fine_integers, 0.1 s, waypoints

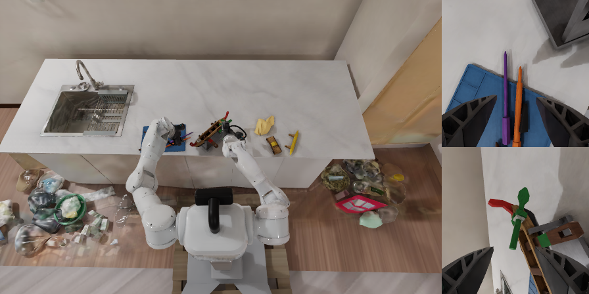R 600 -39 166, 84 20 -50, -51 -2 -86, 49. L 603 223 69, 33 -25 -91, -89 -40 -21, 46. Camera -182 -29 1351, 48 1 -88, -2 -100 -2
60012,-3947,16608,-16426,14387,-7326,4880,60330,22340,6939,25243,-17066,6565,4624

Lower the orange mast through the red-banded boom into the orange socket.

59798,-4068,18049,-18778,12610,-7793,4972,60298,22916,5811,25302,-17218,6383,4520
